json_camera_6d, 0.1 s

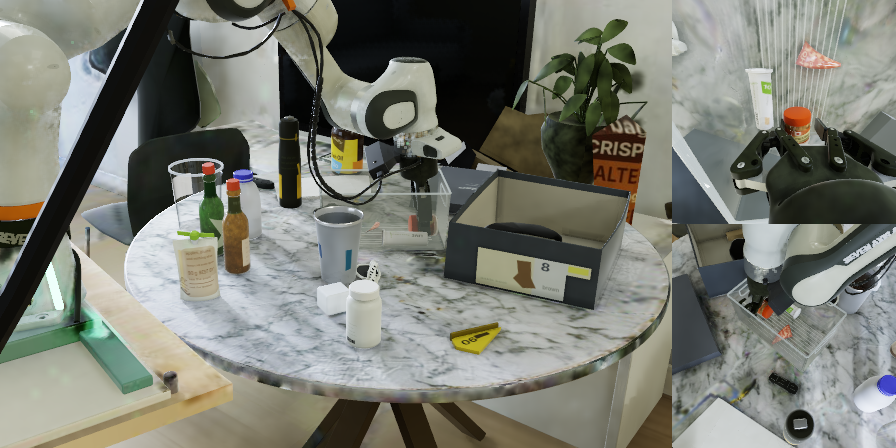R 179 3 1509, 12 90 43, -1 -43 90, 57. Camera 596, 0 -93 -38
{"arm": {"position": [0.179, 0.003, 1.509], "rotation": [-0.993, 0.110, 0.046, -0.006, -0.432, 0.902], "gripper": 0.057}}

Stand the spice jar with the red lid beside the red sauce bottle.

{"arm": {"position": [0.177, 0.005, 1.507], "rotation": [-0.993, 0.110, 0.041, -0.011, -0.436, 0.900], "gripper": 0.057}}
